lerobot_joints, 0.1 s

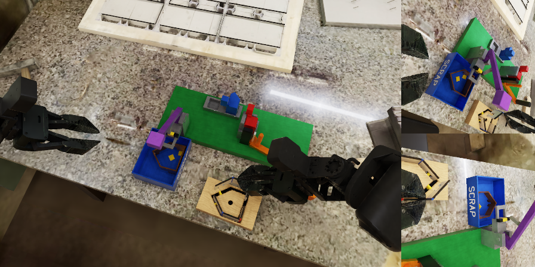R joints 121 -133 -107 -116 -43 45 30, 398 6 92, 5 66 -75, 100 -8 -1, 4. L joints -29 101 -56 -107 58 0 -40, 390 361 140, 35 -61 -71, -87 -50 0, 24. Camera 168 42 796, 41 12 -90, 27 -96 0
{"right_j1.pos": 120.9, "right_j2.pos": -133.2, "right_j3.pos": -107.4, "right_j4.pos": -115.5, "right_j5.pos": -43.2, "right_j6.pos": 45.1, "right_j7.pos": 29.6, "right_grip.pos": 4, "left_j1.pos": -29.4, "left_j2.pos": 101.0, "left_j3.pos": -56.5, "left_j4.pos": -107.5, "left_j5.pos": 57.6, "left_j6.pos": -0.1, "left_j7.pos": -39.9, "left_grip.pos": 25}

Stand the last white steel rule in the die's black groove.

{"right_j1.pos": 122.8, "right_j2.pos": -133.1, "right_j3.pos": -106.1, "right_j4.pos": -114.3, "right_j5.pos": -41.5, "right_j6.pos": 43.2, "right_j7.pos": 28.6, "right_grip.pos": 0, "left_j1.pos": -29.4, "left_j2.pos": 101.0, "left_j3.pos": -56.5, "left_j4.pos": -107.5, "left_j5.pos": 57.6, "left_j6.pos": -0.1, "left_j7.pos": -39.9, "left_grip.pos": 25}
